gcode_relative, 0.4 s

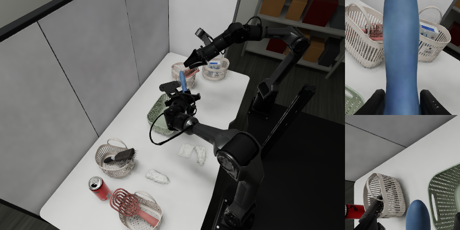R 353 -98 353, 70 42 -58, -13 -73 -68, 50. L 336 -22 267, 16 -92 -35, -87 -30 40, 23. Camera 137 558 897, 25 -56 -79, -91 -41 0

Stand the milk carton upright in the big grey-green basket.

T1 G91 G1 X20.4 Y-35.4 Z22.9 A-2.7 B-1.1 C-4.5 S50.4
T2 G91 G1 X-16.8 Y-4.5 Z-9.1 A4.3 B-3.1 C-5.0 S0.0
